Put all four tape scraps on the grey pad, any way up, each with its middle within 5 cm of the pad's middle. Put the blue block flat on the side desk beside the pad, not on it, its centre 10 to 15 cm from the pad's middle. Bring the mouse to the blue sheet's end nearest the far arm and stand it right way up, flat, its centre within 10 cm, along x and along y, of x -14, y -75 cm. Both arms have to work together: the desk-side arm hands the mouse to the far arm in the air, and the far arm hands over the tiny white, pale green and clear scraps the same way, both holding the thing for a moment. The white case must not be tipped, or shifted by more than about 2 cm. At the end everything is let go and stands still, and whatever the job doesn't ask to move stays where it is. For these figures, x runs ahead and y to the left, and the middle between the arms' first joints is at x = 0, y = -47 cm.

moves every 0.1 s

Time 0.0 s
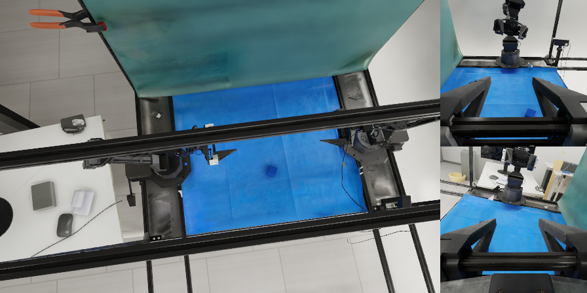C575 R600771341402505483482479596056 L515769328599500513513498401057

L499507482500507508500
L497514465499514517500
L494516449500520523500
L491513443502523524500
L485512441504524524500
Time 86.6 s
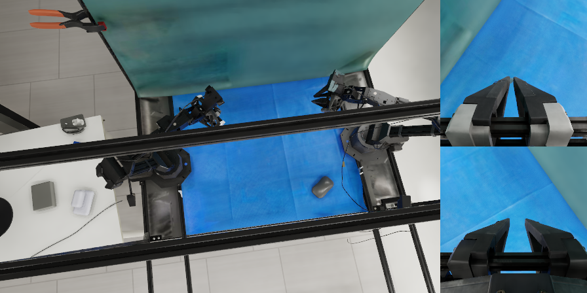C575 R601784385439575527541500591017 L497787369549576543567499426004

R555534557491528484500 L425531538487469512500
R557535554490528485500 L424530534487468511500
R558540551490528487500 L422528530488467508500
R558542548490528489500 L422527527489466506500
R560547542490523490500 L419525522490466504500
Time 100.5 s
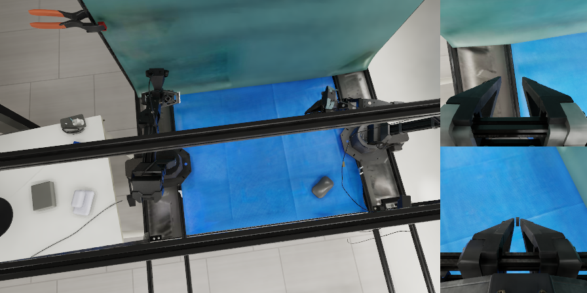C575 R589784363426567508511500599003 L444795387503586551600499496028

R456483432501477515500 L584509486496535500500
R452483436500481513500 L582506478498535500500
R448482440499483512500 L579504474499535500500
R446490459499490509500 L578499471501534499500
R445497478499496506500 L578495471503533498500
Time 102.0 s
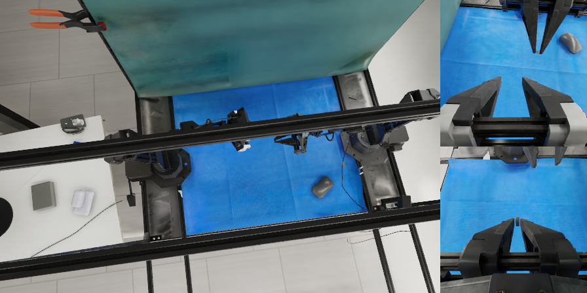C575 R558784336417554487485500599003 L537778343581555520524499403028

R499498502 L549517471501510496500
L538519479500507498500
L524518487500505501500
L514518493500503503500
L509516496499501503500
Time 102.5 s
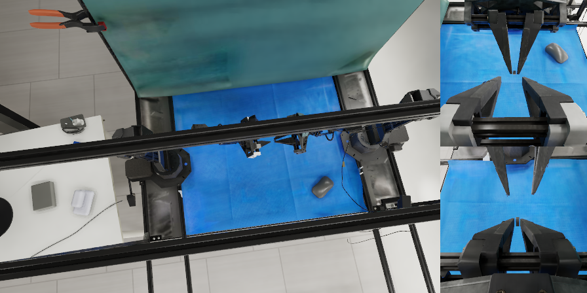C575 R557783336416553487485500599003 L550778335586549513515500401028

L508516497499501504500
L507516496499501504500
L507517496500501504500
L505513496
L503508498
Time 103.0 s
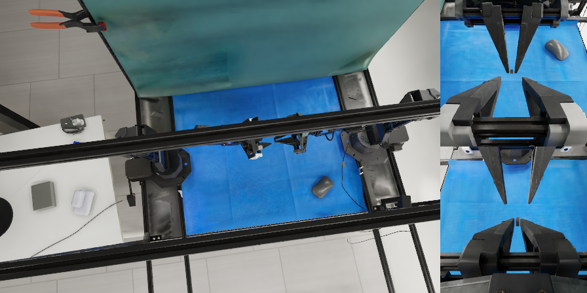C575 R557783336416553487485500599003 L551782334585551512514500401028

L501504499
hold
hold
hold
hold
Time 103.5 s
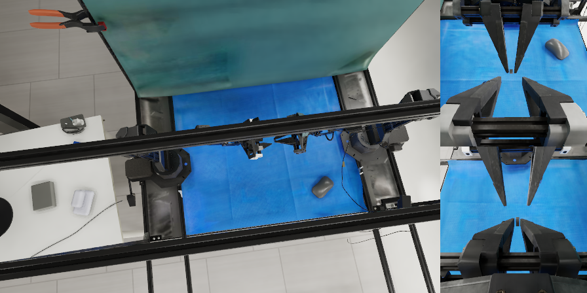C575 R557783336416553487485500599003 L552782334585552512514500401028

hold
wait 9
L505504501
L512507503
L513508502
L512502503
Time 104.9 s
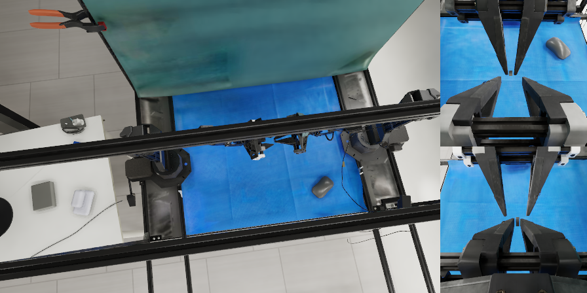C575 R557783336416553487485500599003 L554786335584553512514499401028

L507499502
L504496502
L502496503
L502495502
L502497501
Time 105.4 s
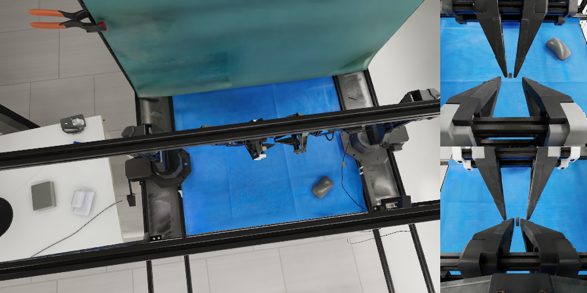C575 R557783336416553487485500599003 L555786335584552512514499401028

L502496501
L502496501
L501498501
hold
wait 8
L500501500499500500495
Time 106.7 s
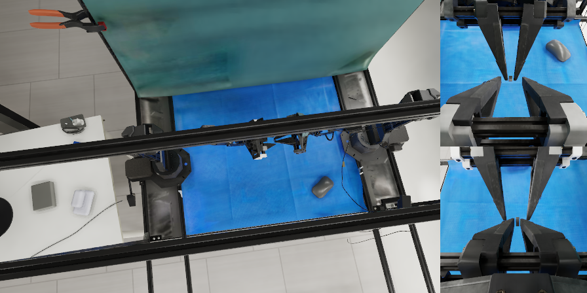C575 R557783336416553487485500599003 L556785335585552512514500401027

L500500500500500500495
L500501501500500500492
L500500501500500500492
L500500501500500500492
L500500501499500500492
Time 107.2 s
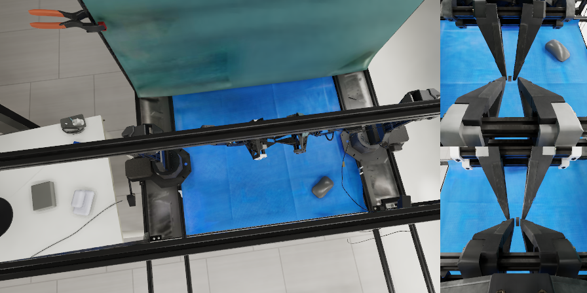C575 R557783336416553487485500599003 L556785335585552511513500401015

L500500501500500500493
L500500501500499500495
L500500500500500500495
L500501499500501500495
hold
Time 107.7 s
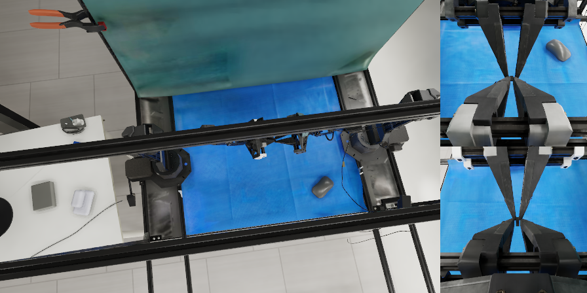C575 R557783336417554487485500599003 L556785335585552511513500401001

hold
hold
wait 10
L500501500500500500528
L500500500500500500528
L499501500500500501519
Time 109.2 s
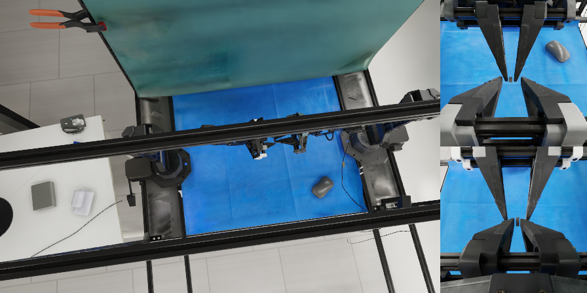C575 R557783336416553487485500599003 L556785335585551511513499401025

hold
hold
hold
hold
hold
hold
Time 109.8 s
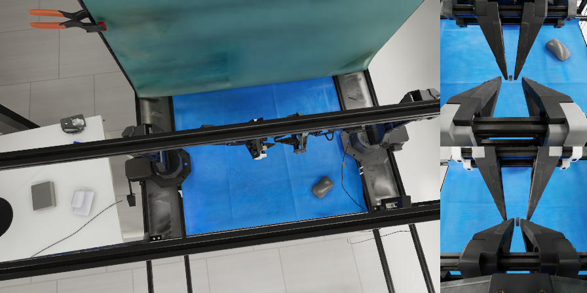C575 R557783336416553487485500599003 L556786335585552511513499401027

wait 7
L501499499
L502499499
L502499500
L502499498
hold
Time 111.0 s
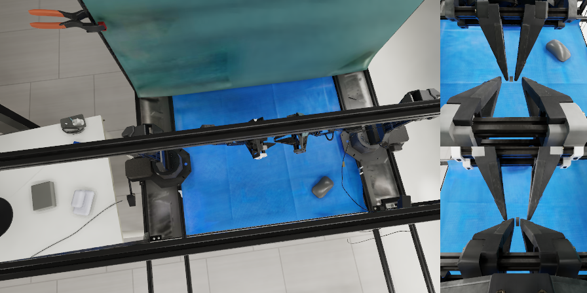C575 R557783336416553487485500599003 L556785335585552511514499401027

hold
L501501499
hold
hold
hold
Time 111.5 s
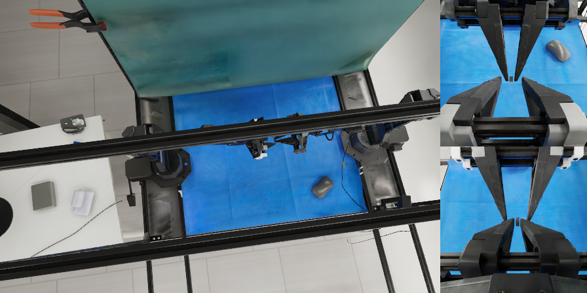C575 R557783336416553487485500599003 L556785335585552511514499401027

hold
hold
hold
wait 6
L500501500500500500495
L500501500500500500495
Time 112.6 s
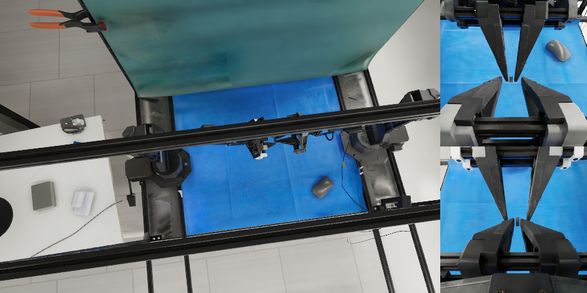C575 R557783336416553487485500599003 L556785335585552511514499401024

L500500500500500499492
L500500500500500499492
L500501500500500500492
L499502500500500501492
L499502500500500501494
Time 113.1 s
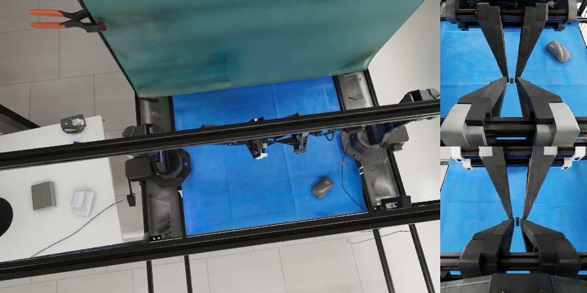C575 R557783336416554487485500599003 L556785335585551511514500401011

L499502500500500500495
L500501500500500500495
L500501500500500500495
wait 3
L499502500500500500506
hold
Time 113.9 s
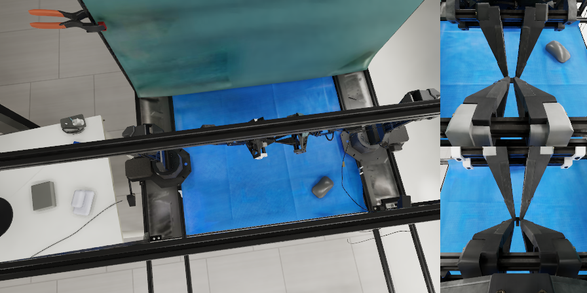C575 R557783336417554487485500599003 L556785335585551511514499401004

hold
hold
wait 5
L500501500500500501514
L499500500500500500509
hold
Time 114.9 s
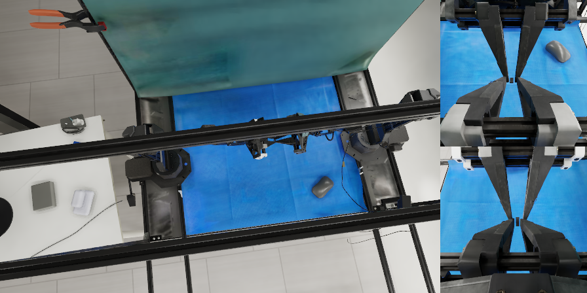C575 R557783336416553487485500599003 L556785335585551511514499401013

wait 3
L499501500
L500503500
hold
hold
L499502500
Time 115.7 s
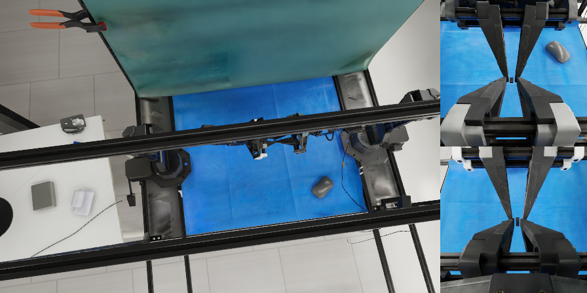C575 R557783336416553487485500599003 L556785335585551511514499401013

L500501500
hold
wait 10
L500500500500500501495
L500500500500500501495
L500500500500500500495
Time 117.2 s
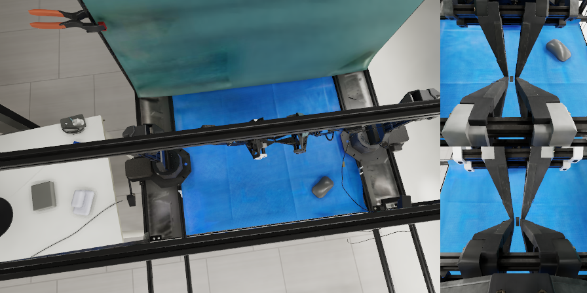C575 R557783336416554487485500599003 L556786335585552511514500401008

L501499500500500500495
L500500500500500500495
L500499500500500500495
L500499500500500500506
L500499500
L500499500
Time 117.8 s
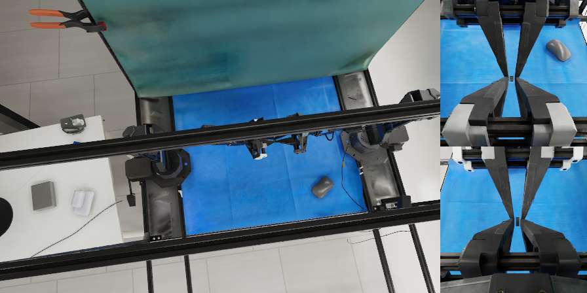C575 R557783336416554487485500599003 L556786335585552511514499401008

L500499500
L500500500500500500514
L499500500500500499505
hold
hold
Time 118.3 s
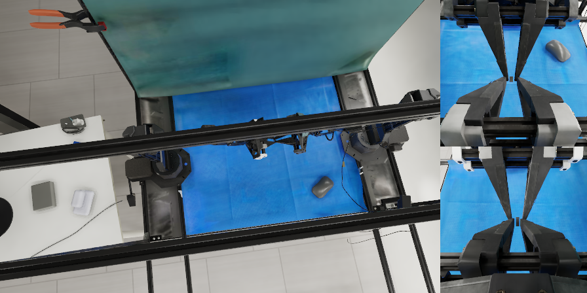C575 R557783336417554487485500599003 L556786335585552511514499401013

hold
hold
hold
hold
hold
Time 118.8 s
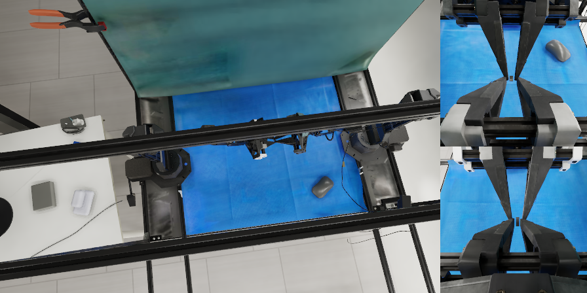C575 R557783336417554487485500599003 L556786335585551511514499401013

hold
hold
hold
hold
hold
L500498500
hold
L500498500
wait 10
L500499500500500500495
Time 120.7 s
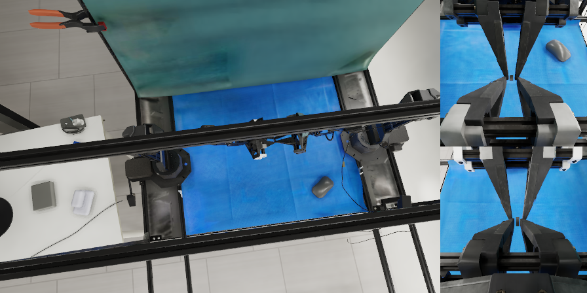C575 R557783336416553487485500599003 L556786335585551511514499401011

L500499500501500500495
L501500499500500500495
L501499499500500500495
hold
hold
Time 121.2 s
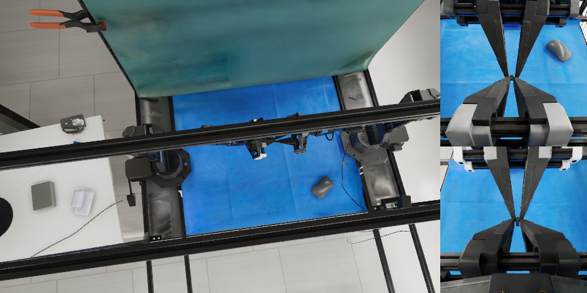C575 R557783336416553487485500599003 L556786335585552512514499401003

hold
L500500500500500500506
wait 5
R500500500500500500515
R500500499500500500515
R500499500500500500509
